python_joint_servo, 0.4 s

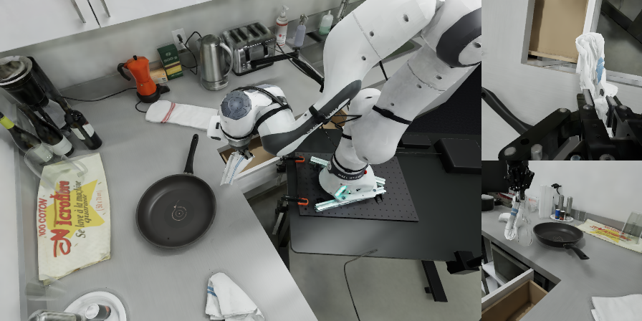R joints -6 -17 14 -154 -21 133 -16, 390 -10 485, -1 -32 -95, -62 75 -25, 11. Camera 359 527 1218, 3 -56 -83, -100 -5 0
arm.servo_j([-0.106, -0.291, 0.237, -2.681, -0.372, 2.330, -0.281])
arm.gripper.move(0.011)

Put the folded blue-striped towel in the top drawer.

arm.servo_j([-0.488, -0.350, 0.233, -2.752, -0.344, 2.399, -0.593])
arm.gripper.move(0.000)
